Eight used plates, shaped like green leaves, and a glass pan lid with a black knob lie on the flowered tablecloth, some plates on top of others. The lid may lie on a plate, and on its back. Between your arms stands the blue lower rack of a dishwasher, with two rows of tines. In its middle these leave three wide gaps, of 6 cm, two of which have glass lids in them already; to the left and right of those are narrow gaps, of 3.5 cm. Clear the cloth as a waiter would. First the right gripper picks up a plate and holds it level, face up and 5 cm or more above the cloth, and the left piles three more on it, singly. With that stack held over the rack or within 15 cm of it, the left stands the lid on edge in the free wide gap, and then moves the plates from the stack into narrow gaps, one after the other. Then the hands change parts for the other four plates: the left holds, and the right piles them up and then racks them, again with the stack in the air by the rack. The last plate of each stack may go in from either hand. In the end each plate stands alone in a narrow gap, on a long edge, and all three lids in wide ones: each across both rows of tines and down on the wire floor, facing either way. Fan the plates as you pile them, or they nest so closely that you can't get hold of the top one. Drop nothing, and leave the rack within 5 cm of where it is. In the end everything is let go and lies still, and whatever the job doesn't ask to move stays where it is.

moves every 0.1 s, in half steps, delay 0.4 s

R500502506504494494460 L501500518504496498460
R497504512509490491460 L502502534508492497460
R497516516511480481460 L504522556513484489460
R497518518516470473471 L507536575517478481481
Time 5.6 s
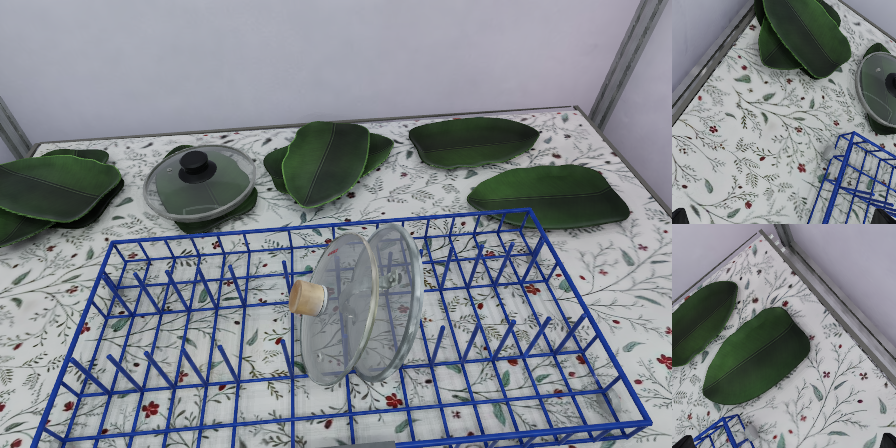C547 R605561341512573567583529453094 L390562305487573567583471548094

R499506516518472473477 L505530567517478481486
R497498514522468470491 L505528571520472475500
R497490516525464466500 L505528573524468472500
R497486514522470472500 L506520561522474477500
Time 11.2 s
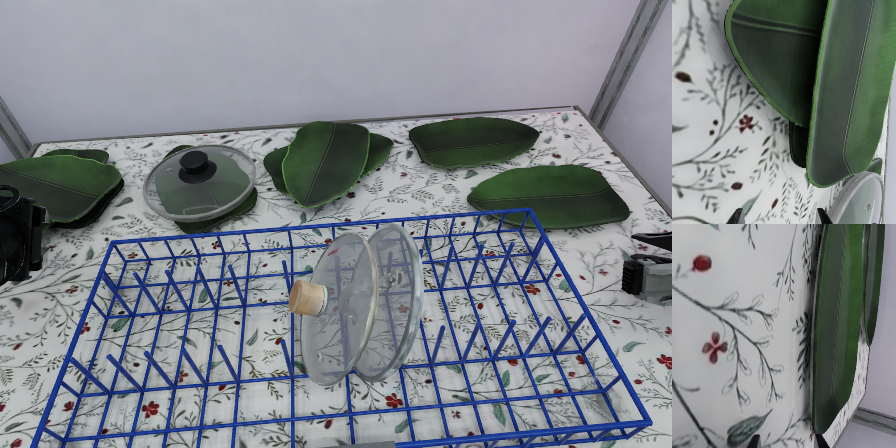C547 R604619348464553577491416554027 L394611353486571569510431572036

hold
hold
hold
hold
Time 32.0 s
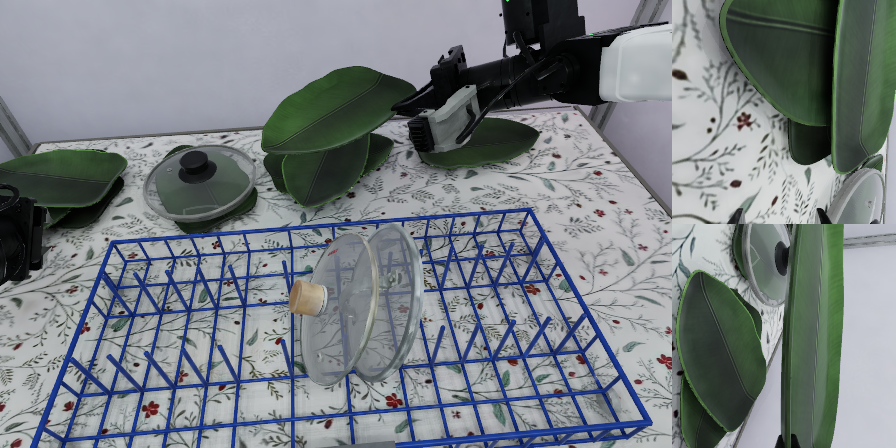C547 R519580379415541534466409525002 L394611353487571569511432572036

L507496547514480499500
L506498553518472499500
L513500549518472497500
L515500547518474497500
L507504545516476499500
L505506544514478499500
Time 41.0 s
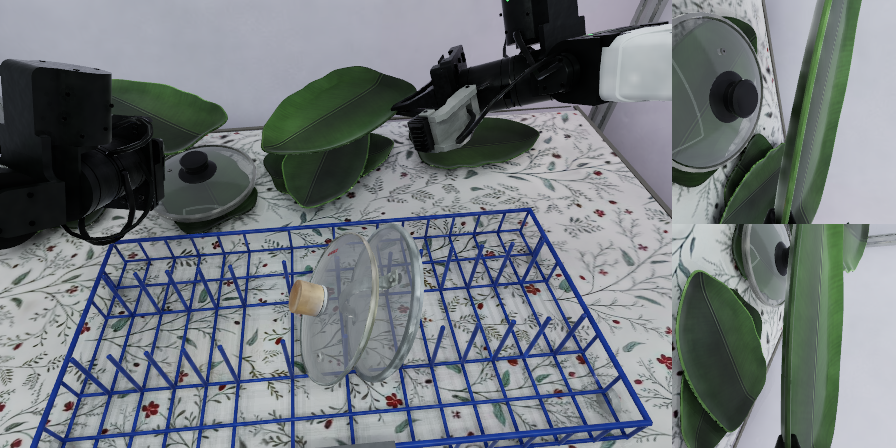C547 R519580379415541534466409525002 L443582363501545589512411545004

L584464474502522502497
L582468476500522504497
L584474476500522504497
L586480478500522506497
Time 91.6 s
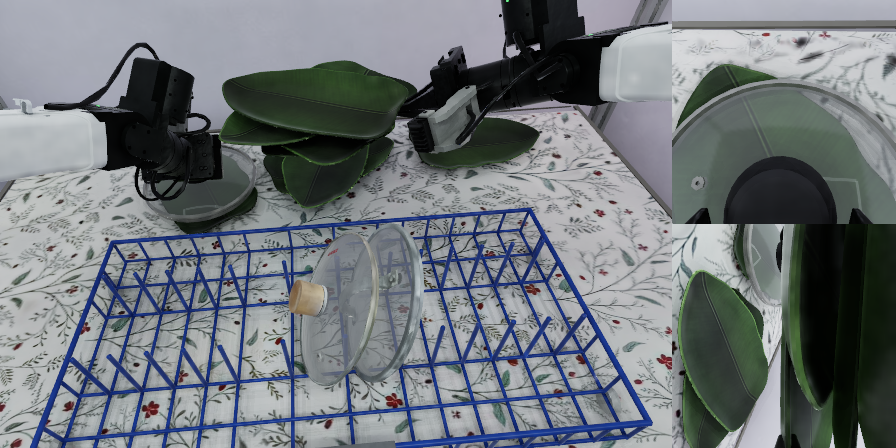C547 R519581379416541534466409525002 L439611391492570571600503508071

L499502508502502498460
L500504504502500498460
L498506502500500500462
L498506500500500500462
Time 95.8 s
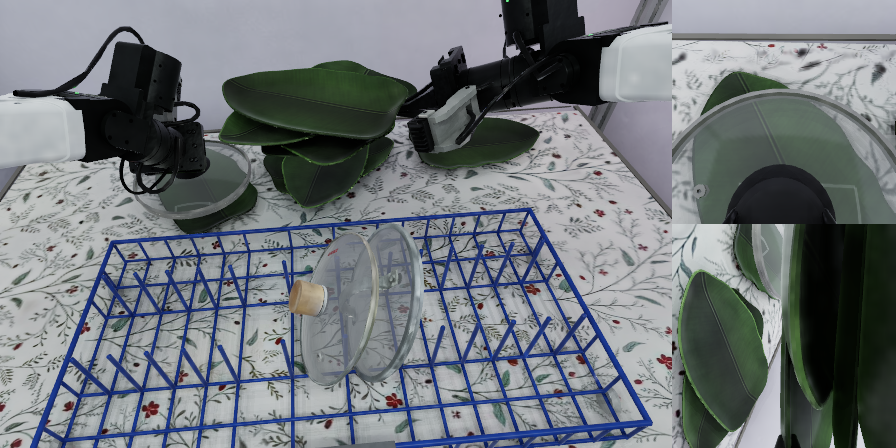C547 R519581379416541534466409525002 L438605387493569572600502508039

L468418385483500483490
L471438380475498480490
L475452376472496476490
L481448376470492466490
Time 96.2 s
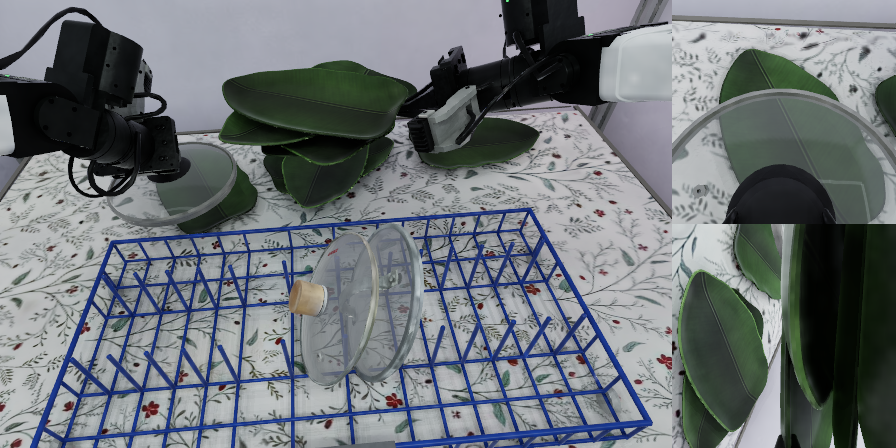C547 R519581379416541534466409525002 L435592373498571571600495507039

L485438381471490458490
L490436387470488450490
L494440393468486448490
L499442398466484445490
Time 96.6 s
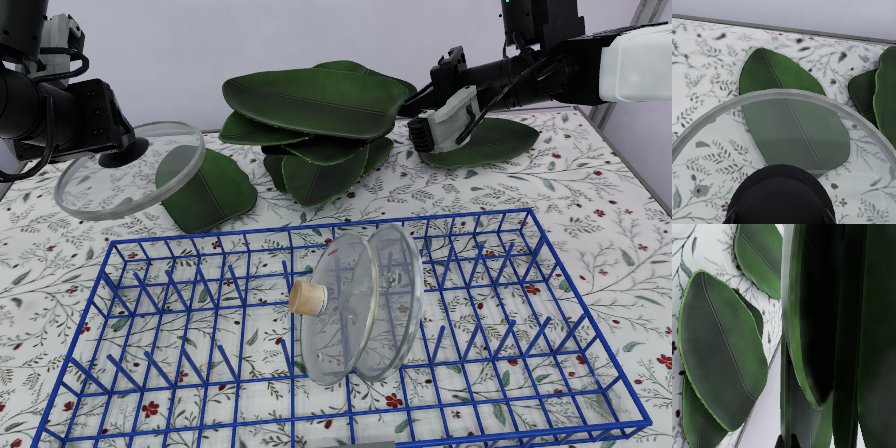C547 R519581379416541534466409525002 L431572356505572569598484510039

L503436400466484445490
L509428398466484443490
L512424395464484443490
L518422393462482443490
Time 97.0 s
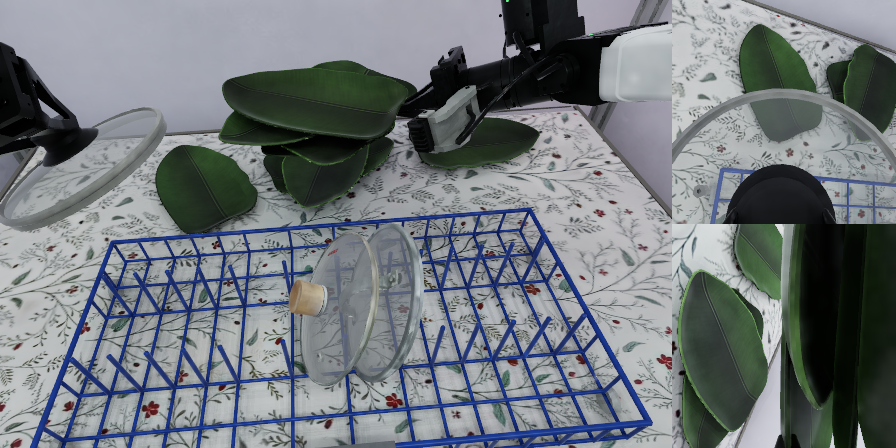C547 R519581379416541534466409525002 L428559340515574565591464520039

L524424389460482445490
L536426392460480445490
L544426395460478447490
L568436413464478447490
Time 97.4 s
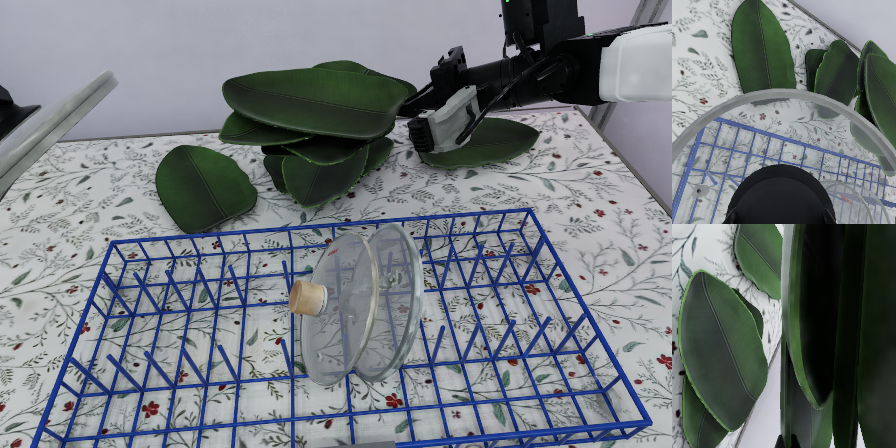C547 R519581379416541534466409525002 L428545327527574562578446532039

L593446429468482448490
L605486457469486452490
L603518485471486458490
L600536507473486462490
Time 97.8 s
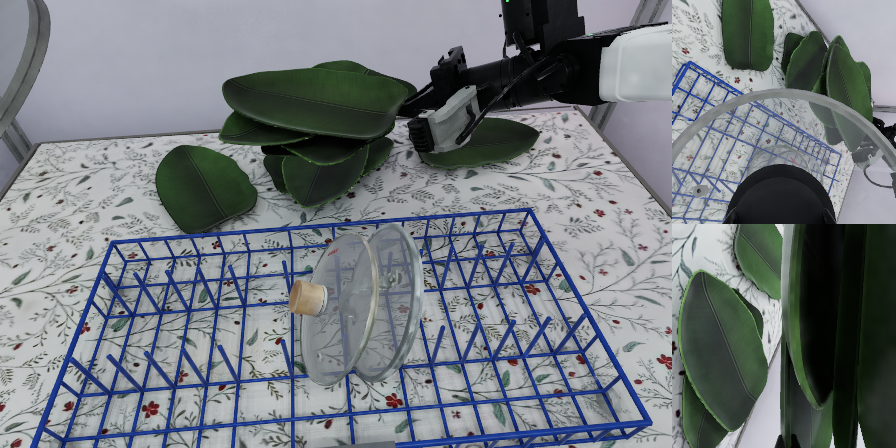C547 R519581379416541534466409525002 L430531315535572560561434543039

L597554523474488466490
L596558533478490466490
L594562535480492467490
L588564534482492469490
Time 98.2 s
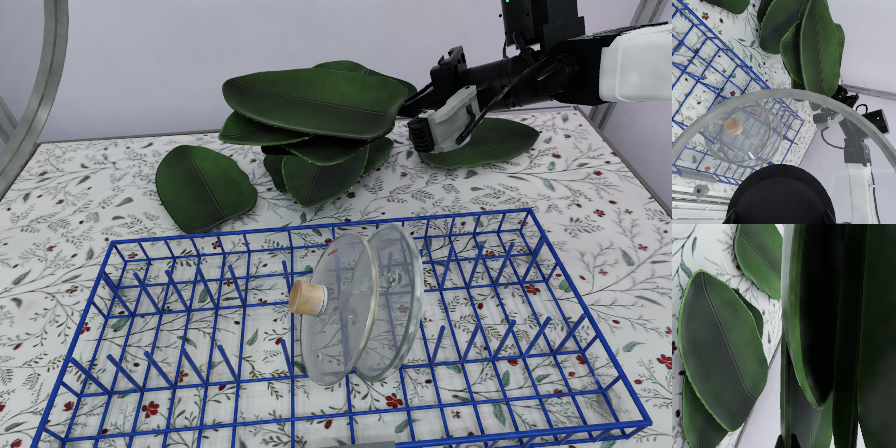C547 R519581379416541534466409525002 L445526305547568555542427554039

L584562534482494471490
L580562536484494473490
L576566538486496477490
L576576538487498483490
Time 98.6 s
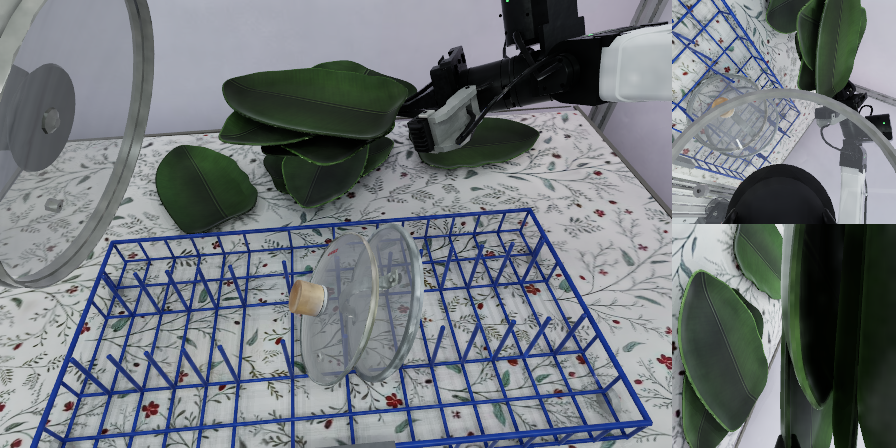C547 R519581379416541534466409525002 L455536307551569551532429563039

L572580537489502487490
L562570535491502491490
L552568528490504497490
L545560521492504499490
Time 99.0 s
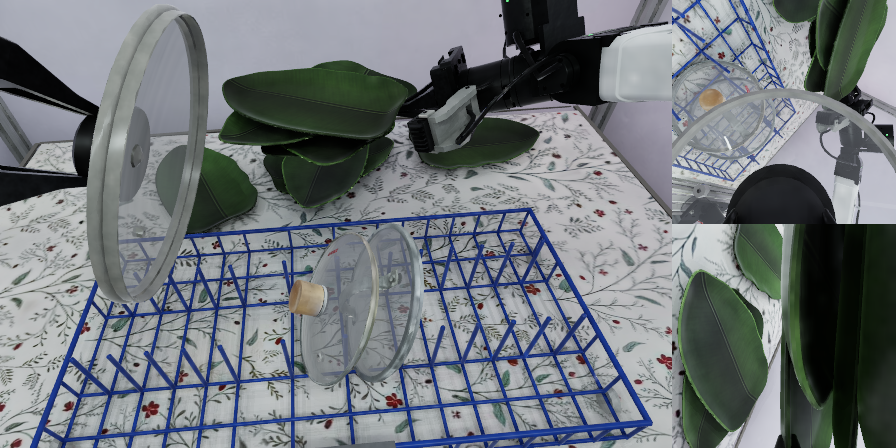C547 R519581379416541534466409525002 L462546310555567550522430568039

L541558515492506501490
L535560513490506503490
L531560512490506505490
L529556510490506505490
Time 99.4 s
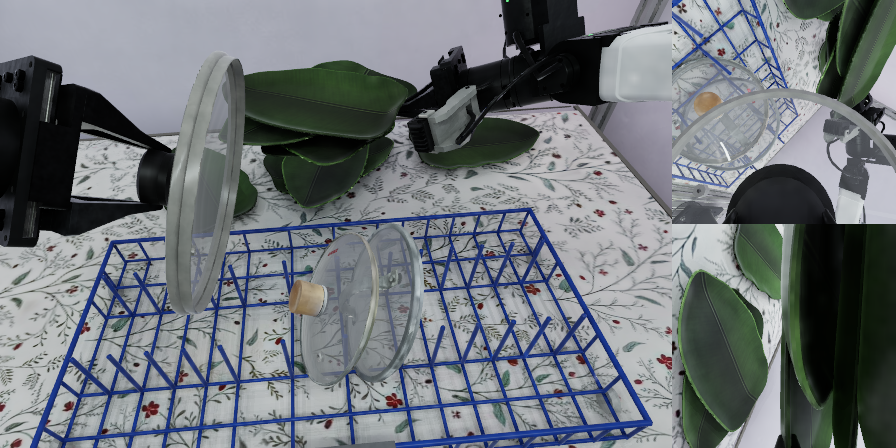C547 R519581379416541534466409525002 L468555313556566550519431570039

L529554508490506505490
L530552506490506505490
L528554506490506503490
L526554506488506505490
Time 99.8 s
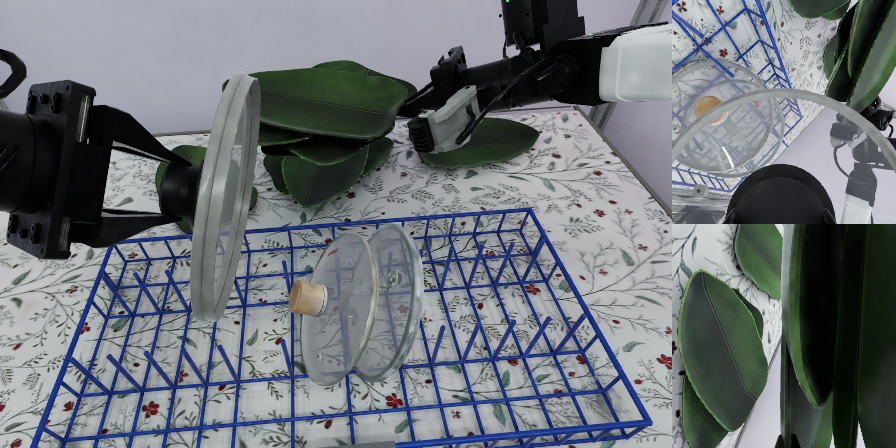C547 R519581379416541534466409525002 L469558314555567549520432571039

L524550506488506503490
L524542506490506503490
L522536506490506501490
L522534506490506501490
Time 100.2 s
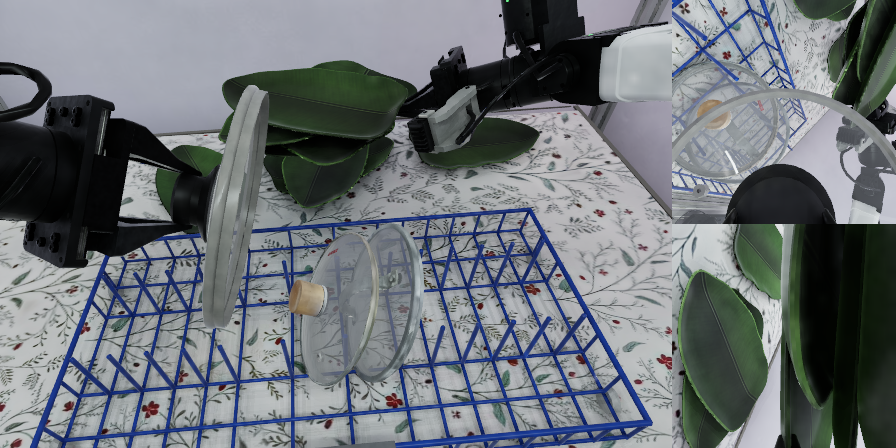C547 R519581379416541534466409525002 L471561314555568548521433571039

L522536504490506501490
L520536503490506503490
L518532503490504503490
L514520499492504501490
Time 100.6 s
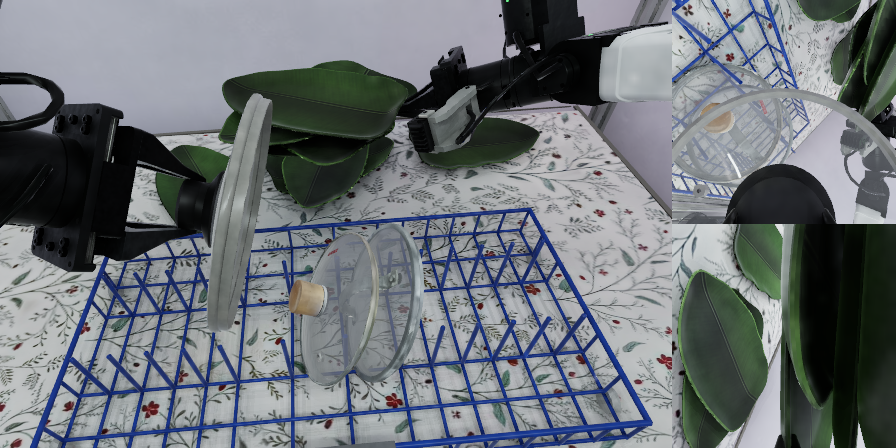C547 R519581379416541534466409525002 L471562314554569548521433571039

L508504495
L504492494
L502490496
L500490498
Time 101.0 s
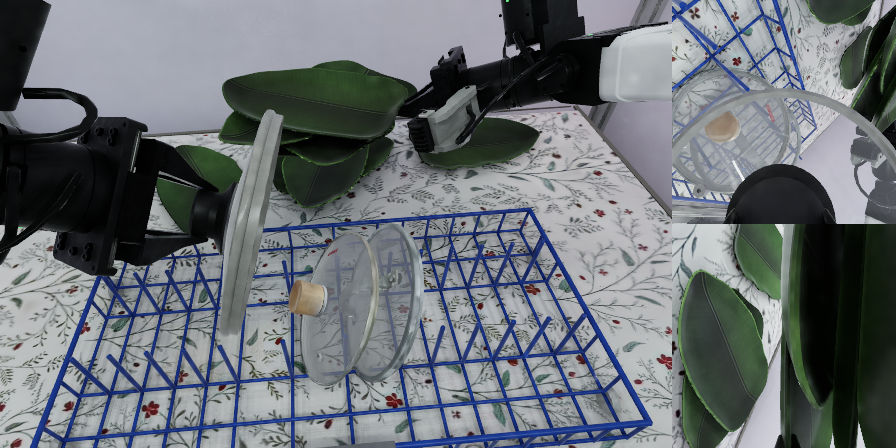C547 R519581379416541534466409525002 L473568316553572545524437574039

L500490498
L500490500
L498490500
L498490500
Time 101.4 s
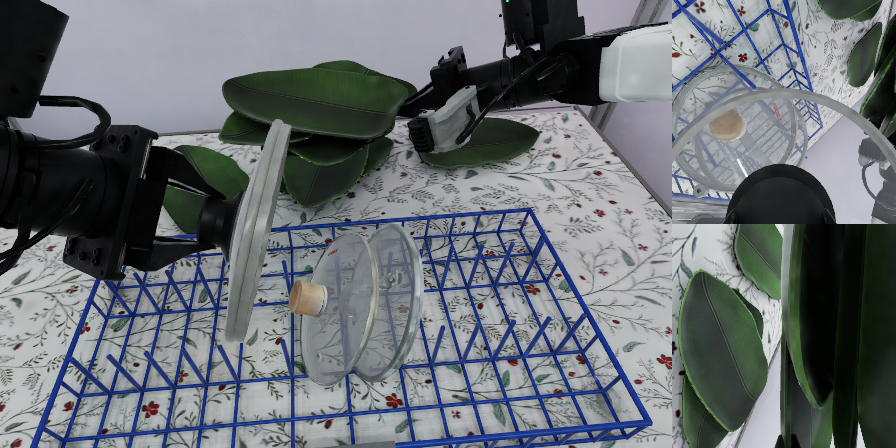C547 R519581379416541534466409525002 L473568315554572543524438574039

L498490500
L498490500
L486496501498500498490
L474500502492500497490
L475512510492498495490
L479524517494494496490
L489552517498494496490
L497580514502498496490
L497606510
L495608508500498498490
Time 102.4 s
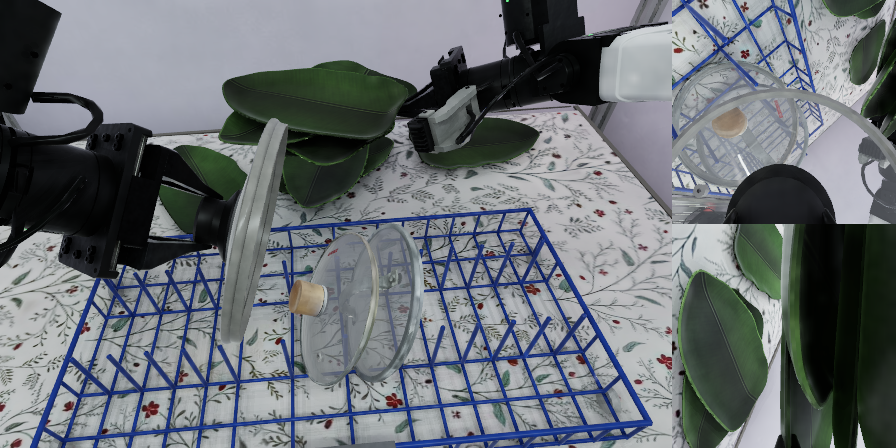C547 R519581379416541534466409525002 L472568315555572542523439576039

L499576512
L499566514502498496490
L499562514
L497570510
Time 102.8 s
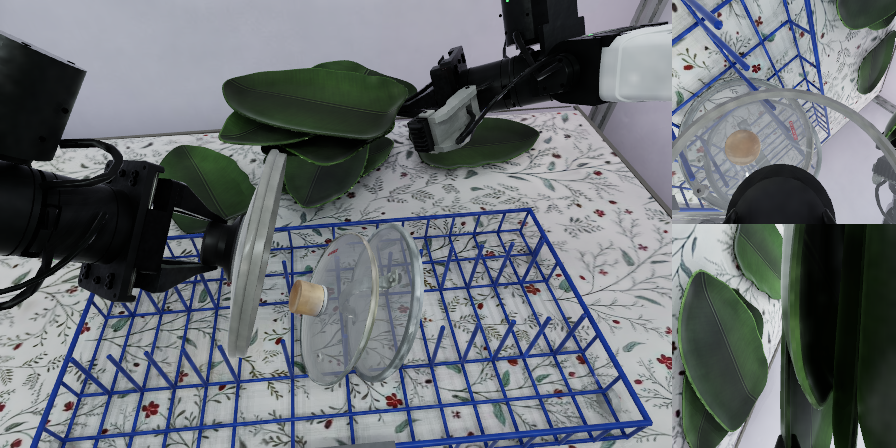C547 R519581379416541534466409525002 L471580315555573541522440577039

L492578503494500504490
L490574501492500505490
L490566501492500505490
L490560501494498504490
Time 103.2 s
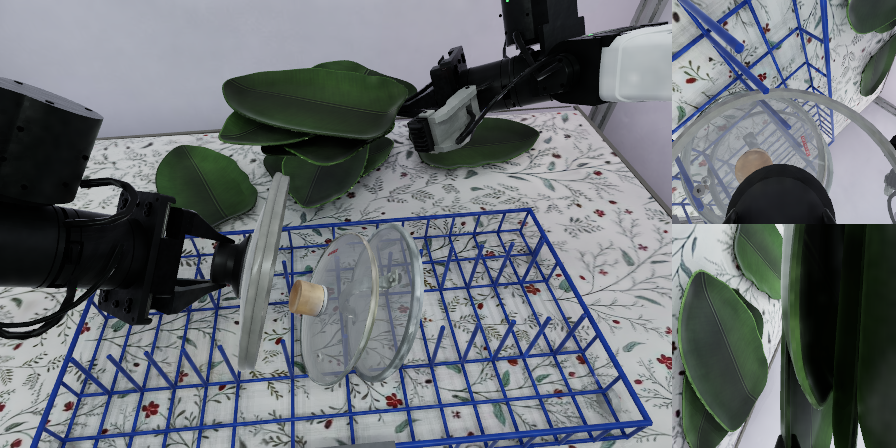C547 R519581379416541534466409525002 L472585316556570544521437575039

L488558499494498504490
L486556497492498505490
L484554495489498509490
L484550495491498509490
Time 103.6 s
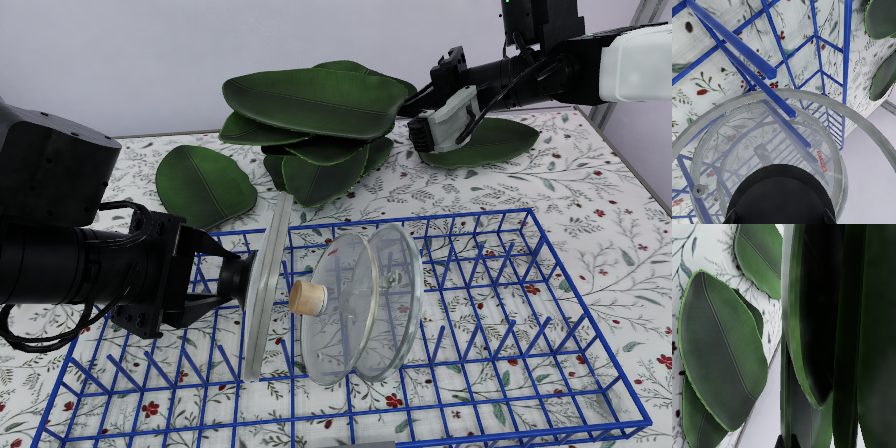C547 R519581379416541534466409525002 L472590316556571542521438576039

L484548495491498507490
L484546495491498507490
L484544495491498507490
L486544495491498507515
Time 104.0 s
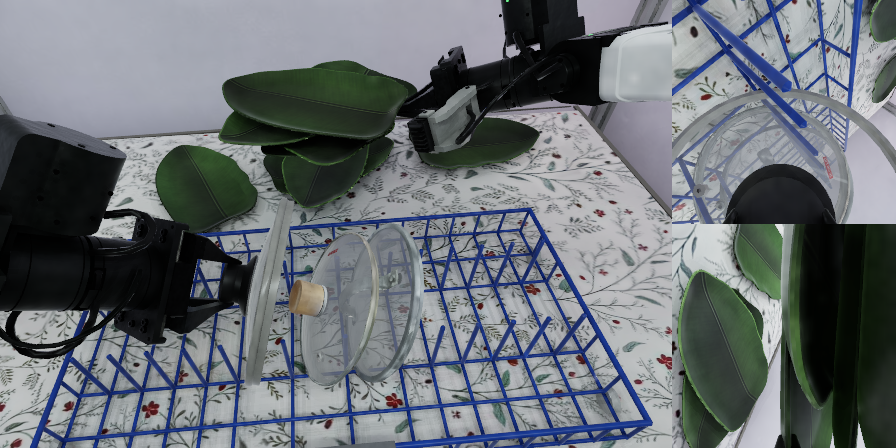C547 R519581379416541534466409525002 L472592316556571542521438576039

L484542495491498507515
L486538495491498507515
L486530495491498507500
L484528495493498508500
L484528495493498508500
L484528495493498508500
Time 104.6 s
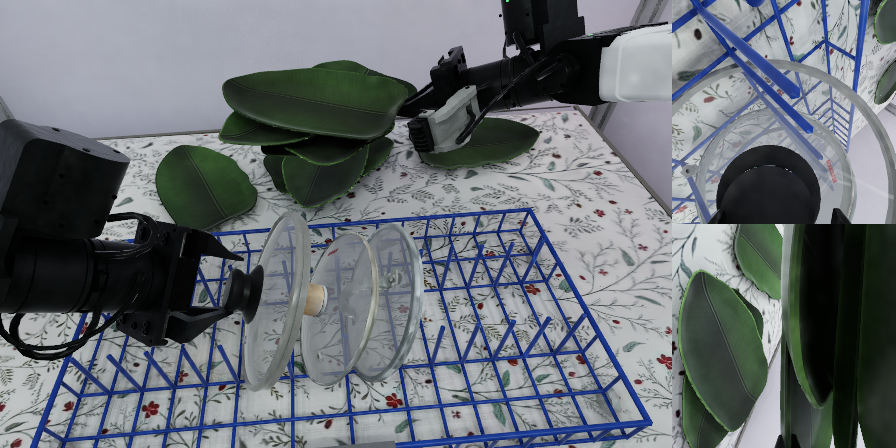C547 R519581379416541534466409525002 L472593316556572542521439576053

L484530495491498507500
L484530495493498508500
L484528495493498508500
L484528495493498508500
L488522497495498508500
L492514499496498506500
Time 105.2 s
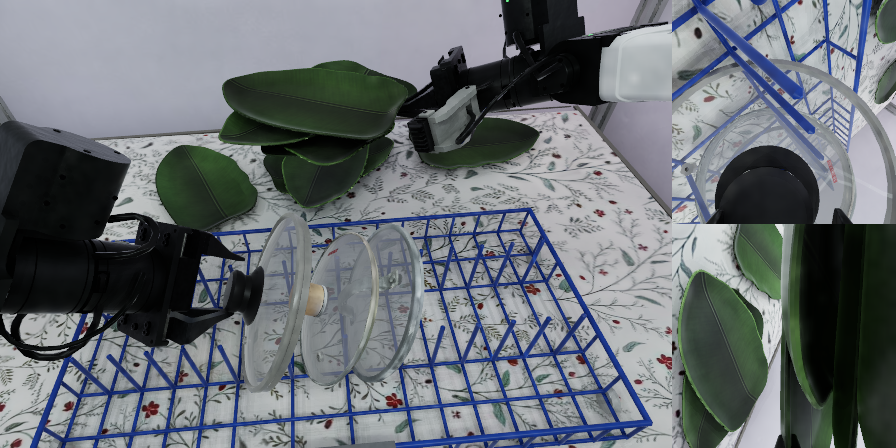C547 R519581379416541534466409525002 L472593316556572542521439576054

L494508498
L496504496
L496502496
L496502496
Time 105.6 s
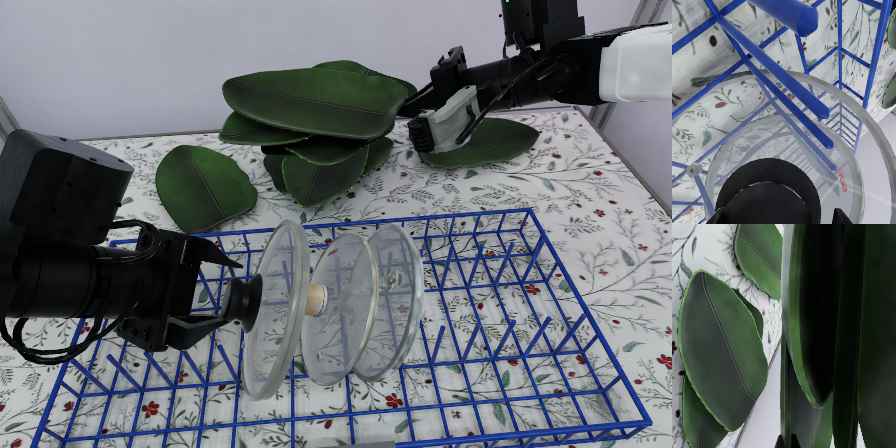C547 R519581379416541534466409525002 L471596316555573540522441578054

L498500496
hold
L502496500
L502494500
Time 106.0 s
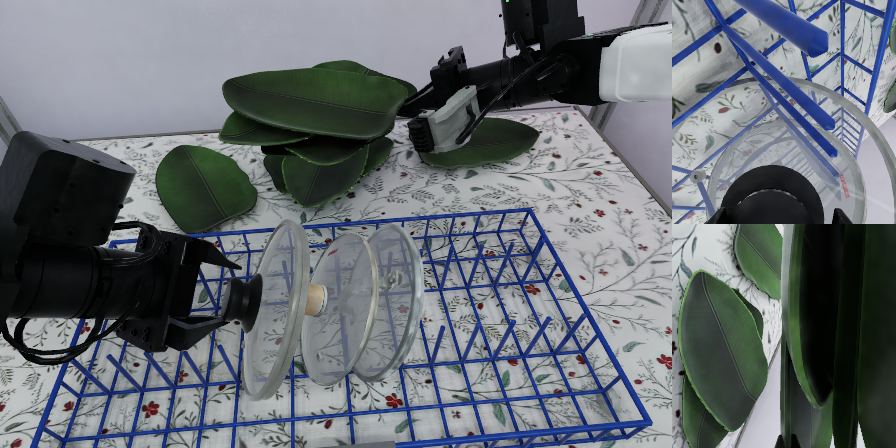C547 R519581379416541534466409525002 L470597316554574540522442578054

L504494500
L504494502
L493476489500502500500
L479460478498502502500
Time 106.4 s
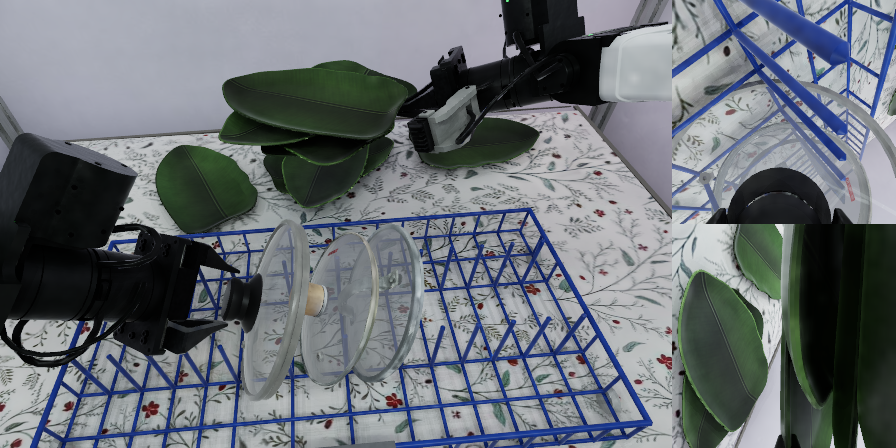C547 R519581379416541534466409525002 L470598315553575539522443579054

L470430474502506502500
L466396475510508501500
L484400499524518504500
L501424514531530508500
L512456523535538515500
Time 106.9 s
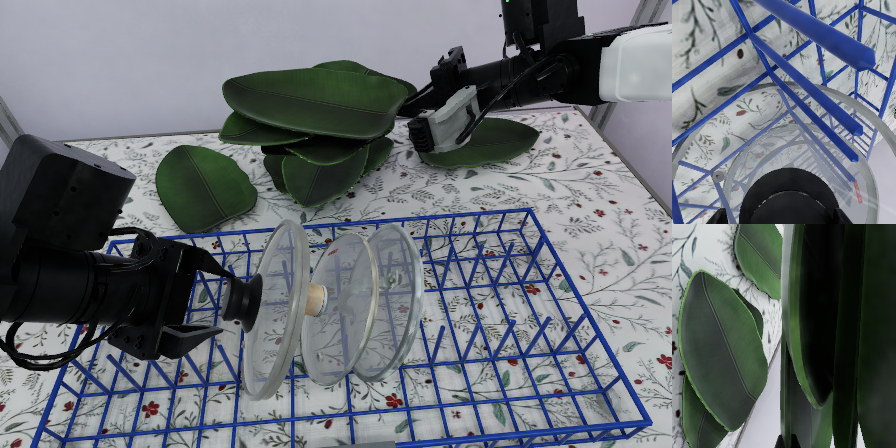C547 R519581379416541534466409525002 L468597313551577537524446580054

L514474525539540519500
L514478525541542521482
L516476523543544521482
L518470525547544519488
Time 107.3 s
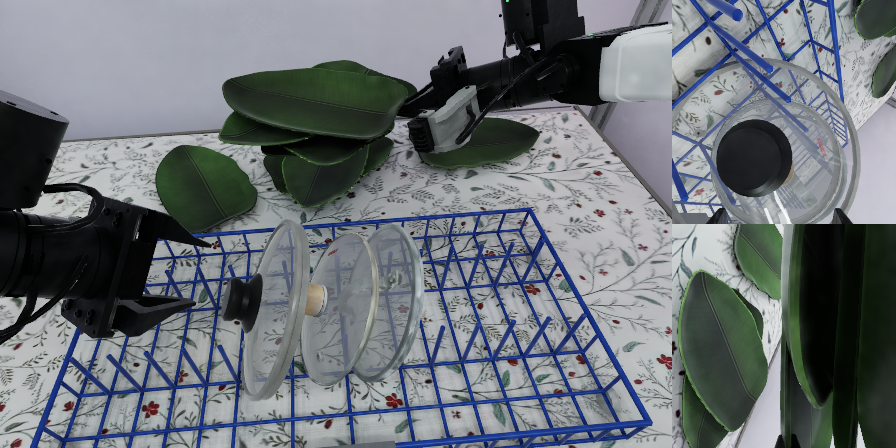C547 R519581379416541534466409525002 L466583314554573542530437572054

L520466528549544518500
L520466530549544518500
L520466530551544520500
L520466530551544520500
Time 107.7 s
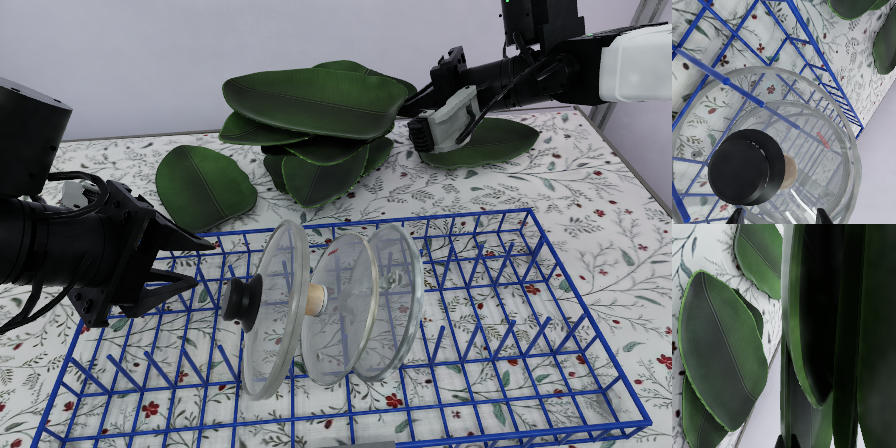C547 R519581379416541534466409525002 L467582315554573543549432554037

L520466530551544520500
L520464530551542520500
L520464530551540520500
L520464530551540520500
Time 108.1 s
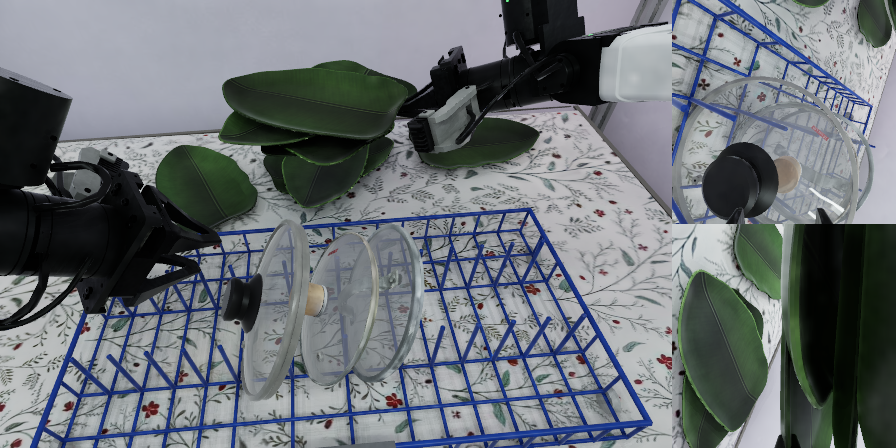C547 R519581379416541534466409525002 L468581317555570545565430530036

L520464530553540520500
L520462530553540520500
L520462530553538520500
L520462532553538520500
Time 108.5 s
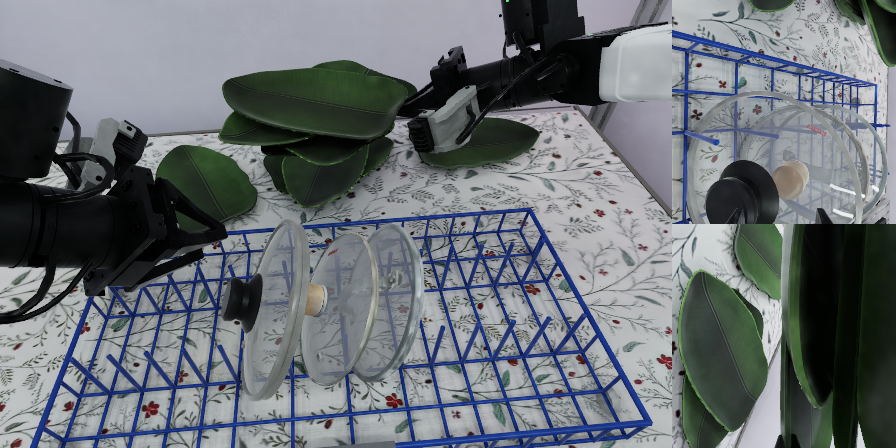C547 R519581379416541534466409525002 L469579319556568547576435503036

L520460532555538520500
L520460532555536520500
L520460532555536520500
L520458532555536520500
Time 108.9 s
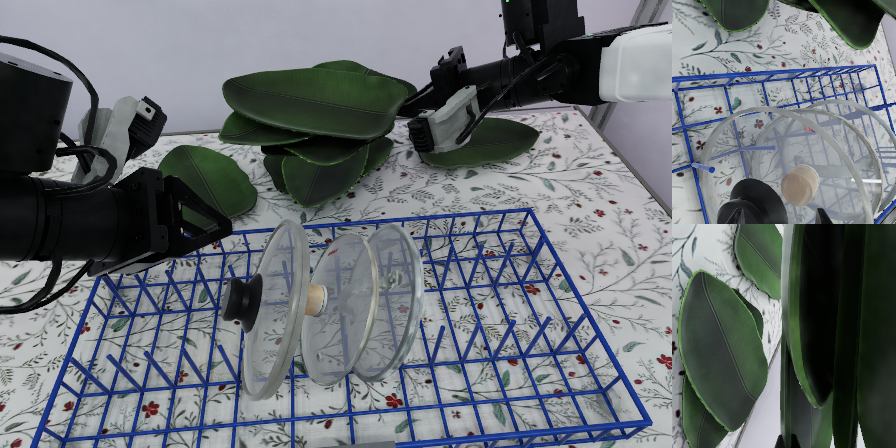C547 R519581379416541534466409525002 L470577321558565549581446477036

L520460532555534522500
L518458531555534522500
L518458531555534522500
L518458529555534522500
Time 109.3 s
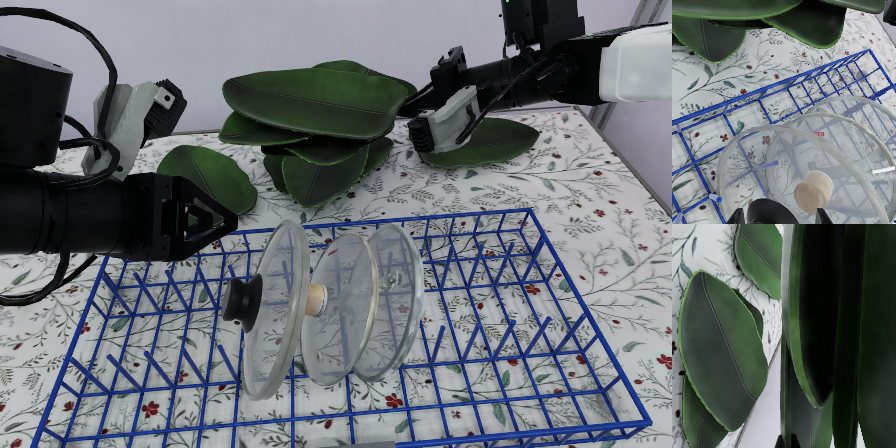C547 R519581379416541534466409525002 L472576323559562551580462454036

L518458529557532522500
L520458530557532522500
L520458530556532524500
L520458530556532524500
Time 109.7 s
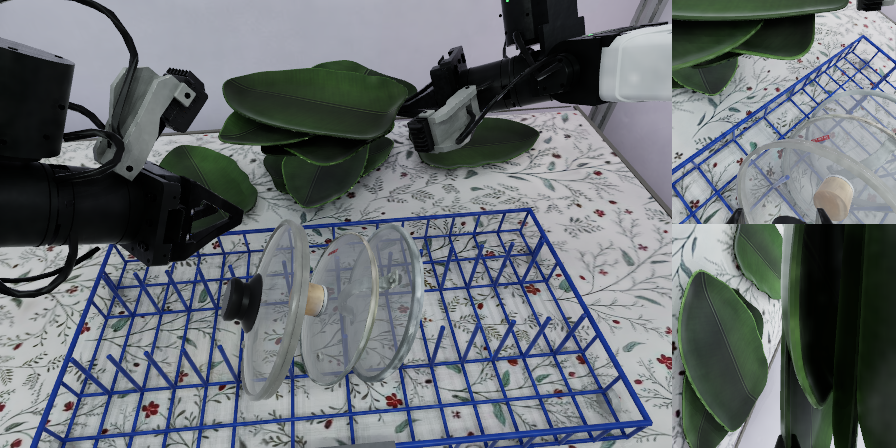C547 R519581379416541534466409525002 L473574325560559554574483435036

L520458530556530524500
L520456528556530524500
L520456528556530524500
L520456528556530524500
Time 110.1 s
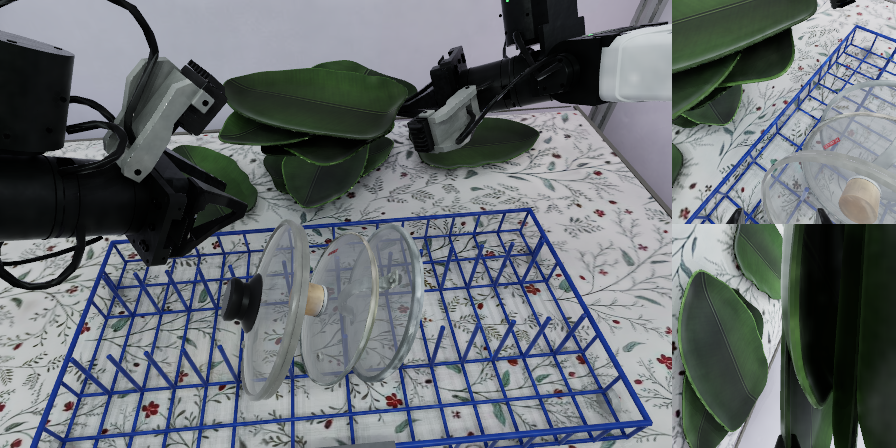C547 R519581379416541534466409525002 L475572327561556556564507423036

L520456528556528524500
L520456526556528524500
L520456526556528524500
L520458524556528524500
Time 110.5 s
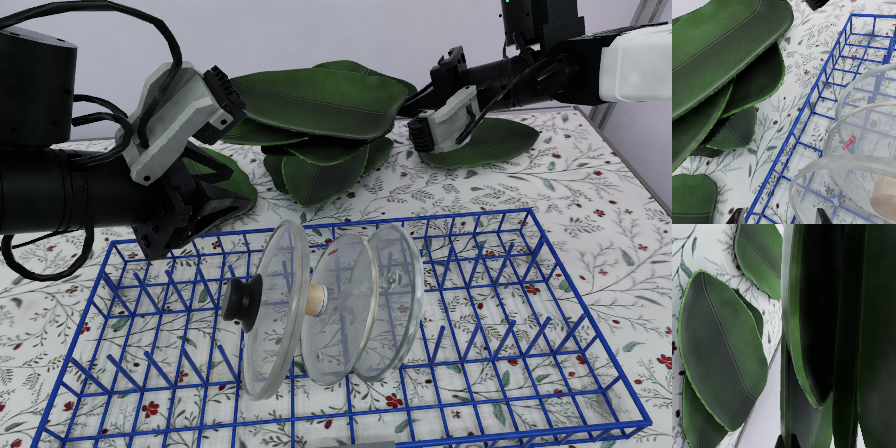C547 R519581379416541534466409525002 L476570330562552558547535419036

L523460522554528524500
L523464522554528526500
L523466522554528526500
L523464522554528526500
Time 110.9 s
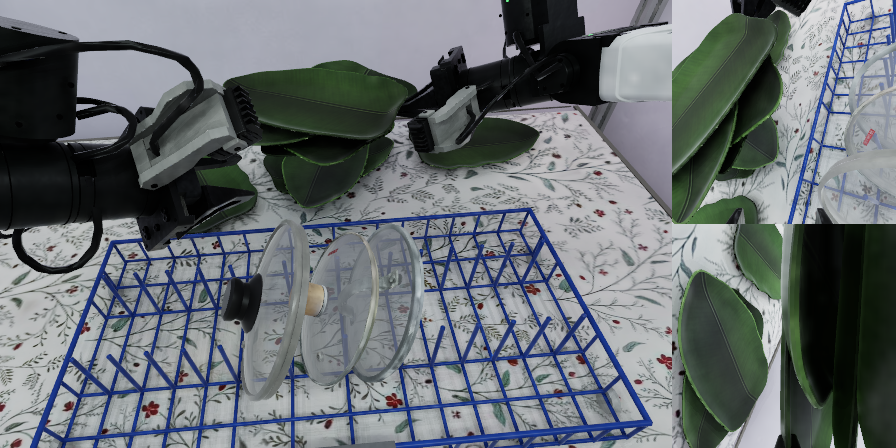C547 R519581379416541534466409525002 L477569332563549560532554422036

L523464522554528526500
L526456524552526524500
L530450528553524522500
L536456533541518513500
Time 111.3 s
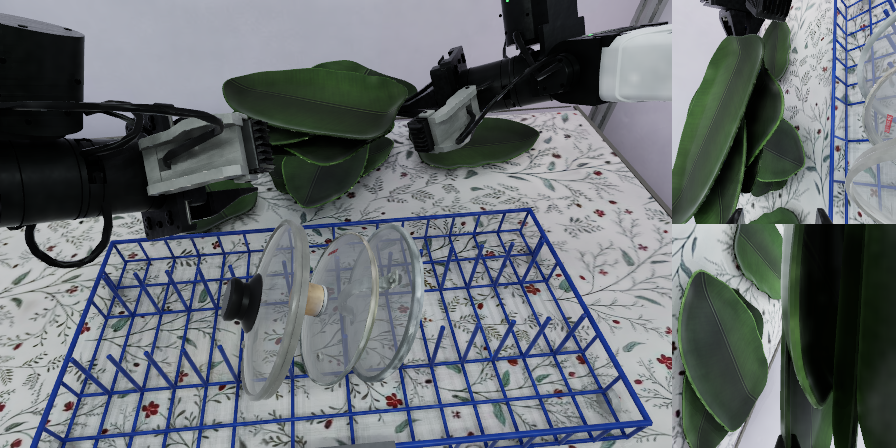C547 R519581379416541534466409525002 L478568333564547561512572432036

L538464533530512506500
L536476531520506499500
L532480526514504497500
L531478520510504495500
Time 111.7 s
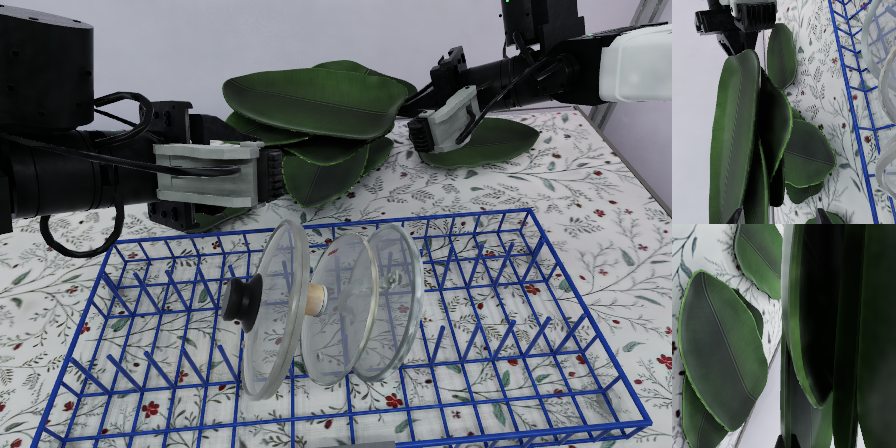C547 R519581379416541534466409525002 L481567336565544562494585447036

L531474516511504493500
L533472514511504493500
L533474514509504493500
L533476512509504493500
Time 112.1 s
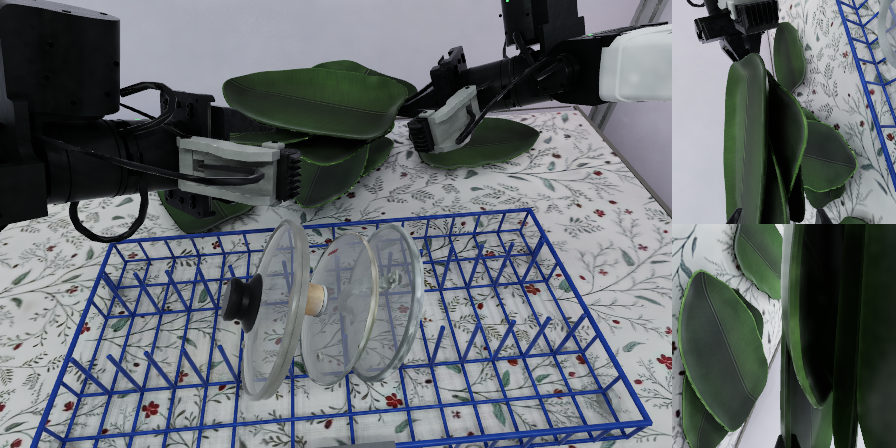C547 R519581379416541534466409525002 L483567340565543563488587453036

L527476508509504493500
L522476504509504493500
L520474501509504493500
L520474501509504493500
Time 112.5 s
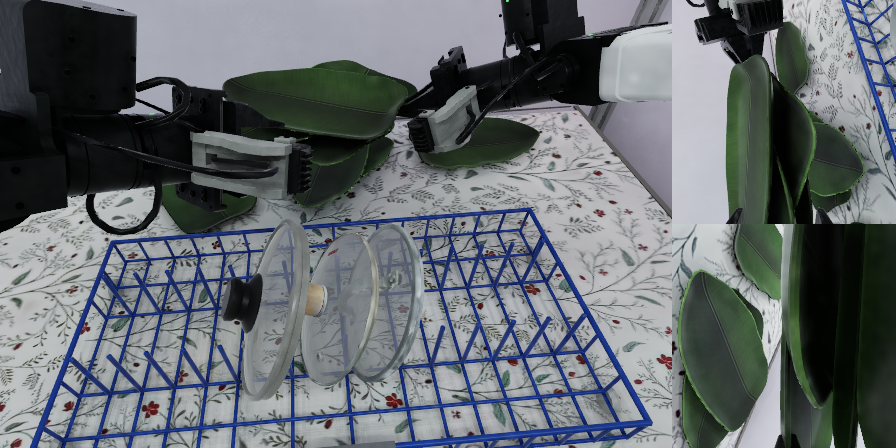C547 R519581379416541534466409525002 L485567343565542563488588454036

L520474501509504491500
L518476501507504492500
L512482501504502494500
L508488501
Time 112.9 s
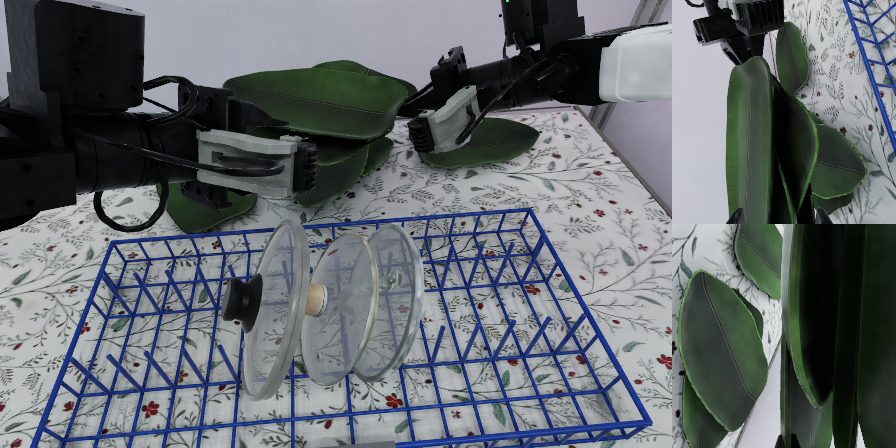C547 R519581379416541534466409525002 L486567343565542563488588454036

L504496498
L502502498
L500506498
L500506498
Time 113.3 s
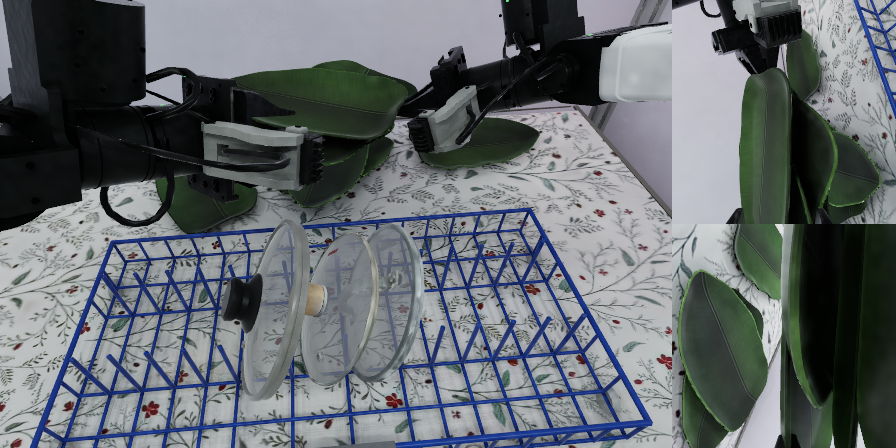C547 R519581379416541534466409525002 L488564344567538564490590457036

L498504498
L498504498
L500504498
L500504498
L498504498
L498504498
L508508507500500500495
L517514515500500500495
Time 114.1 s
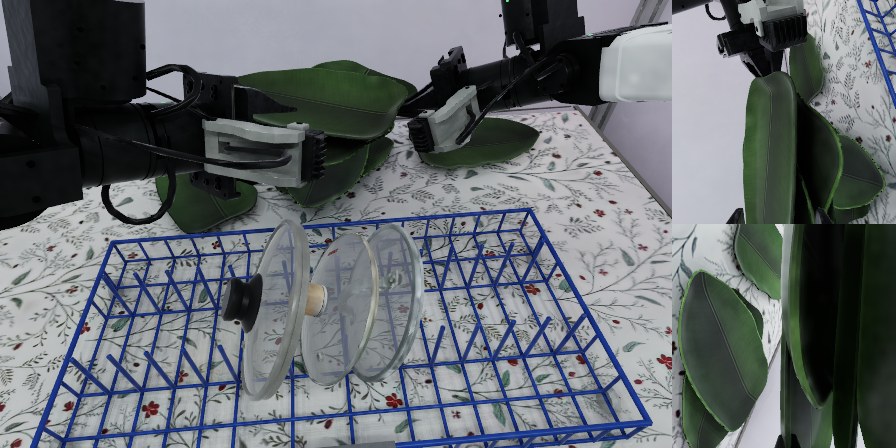C547 R519581379416541534466409525002 L489564344567537564490590458036

L528520524
L536518529
L528504522
L517488513506498496500
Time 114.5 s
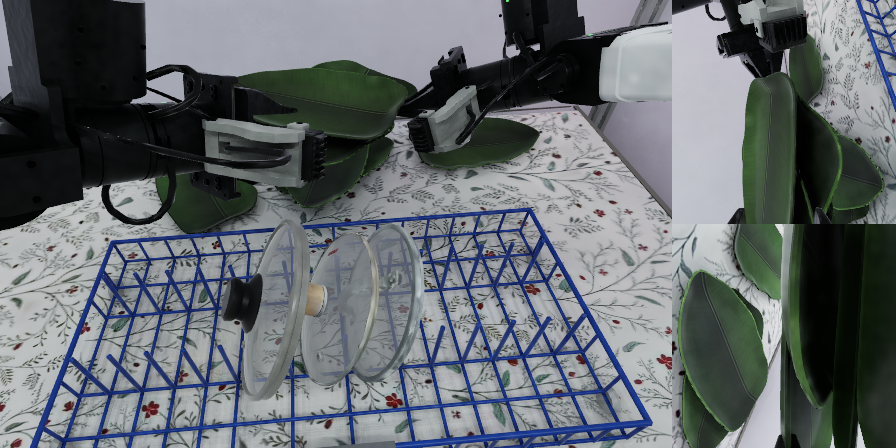C547 R519581379416541534466409525002 L489565344567538564490590457032

L505478508508498497500
L501476508508498497500
L501478508508496497500
L501480508508496497500
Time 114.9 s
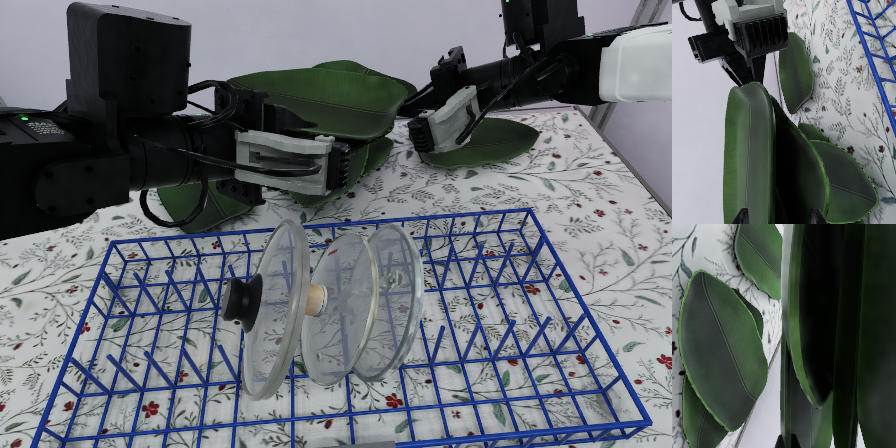C547 R519581379416541534466409525002 L493570347567540562489589455032

L501482510506496498500
L499484508506498498500
L505494514
L511506517
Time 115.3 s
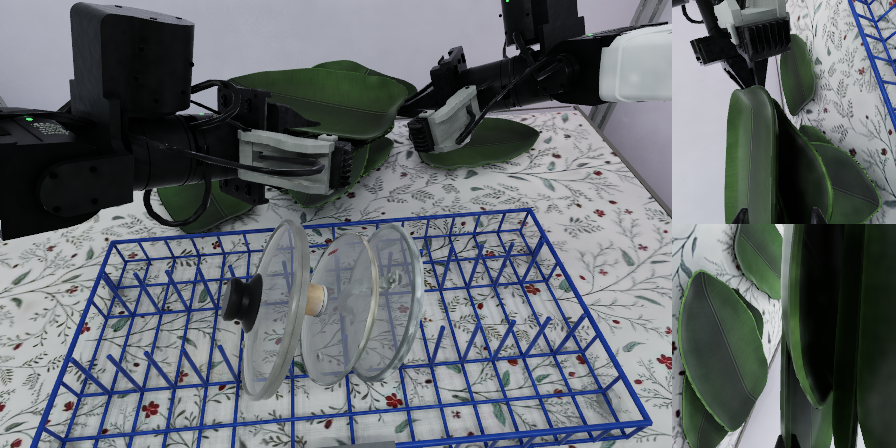C547 R519581379416541534466409525002 L494569347568539562489589456032

L516514523
L520518526
L522518526
L522516524
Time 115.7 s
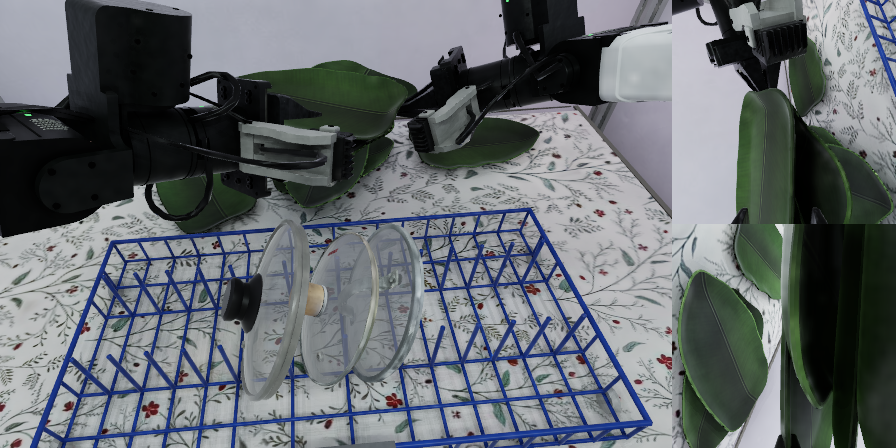C547 R519581379416541534466409525002 L495567348568537564491590458032

L515508517502498502495
L507504509502498500495
L500500504502498500470
L498500504502498500473
